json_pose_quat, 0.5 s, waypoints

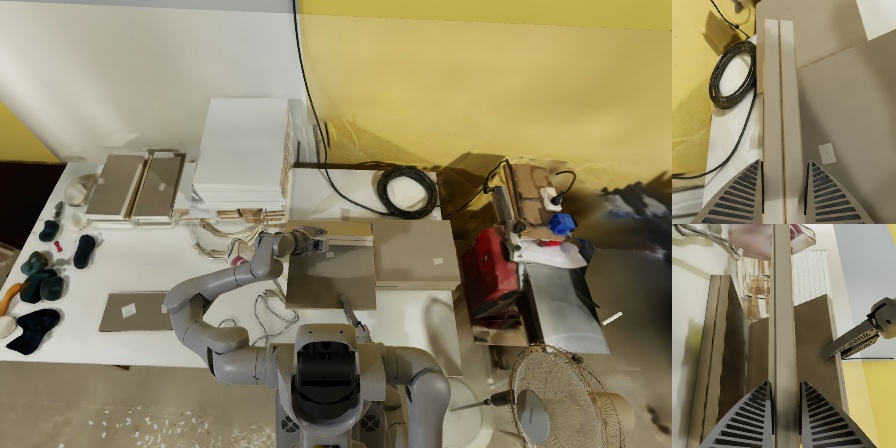R 298 -53 131, 92 39 7, -7 -3 100, 28. L 489 23 254, 47 -40 -79, -83 9 -55, 44. Camera -145 -12 1454, 50 -1 -86, 0 -100 1
{"right": {"position": [0.298, -0.053, 0.131], "rotation": [0.404, 0.377, 0.567, 0.611], "gripper": 0.028}, "left": {"position": [0.489, 0.023, 0.254], "rotation": [0.061, -0.592, 0.737, -0.321], "gripper": 0.044}}

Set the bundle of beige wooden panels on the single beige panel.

{"right": {"position": [0.322, -0.028, 0.093], "rotation": [0.398, 0.385, 0.578, 0.599], "gripper": 0.000}, "left": {"gripper": 0.003}}
